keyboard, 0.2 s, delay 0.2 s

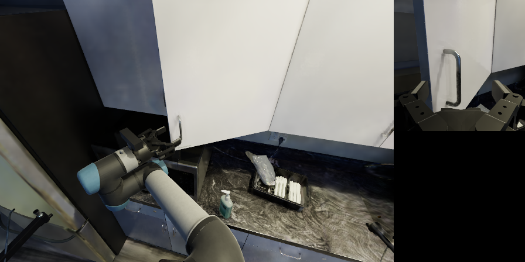R -93 407 493, 72 0 70, 70 0 -72, 85. Camera 992, 0 62 79, 100 0 0

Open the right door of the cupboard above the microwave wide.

> w8
